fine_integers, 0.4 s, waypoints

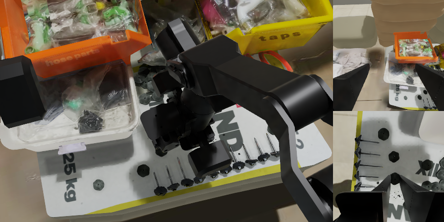R 296 -87 33, -7 19 -98, 99 10 -5, 13. L 349 165 328, 75 -1 -66, -3 -100 -2, 86. Camera 104 5 739, 33 -11 -94, -31 -95 0
29577,-8713,3282,-19898,-21869,-1439,1274,34913,16465,32776,-28583,521,-12972,8600

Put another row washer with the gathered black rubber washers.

29010,-20056,3294,-19824,-21937,-1528,586,34917,16468,32801,-28582,494,-12986,8600
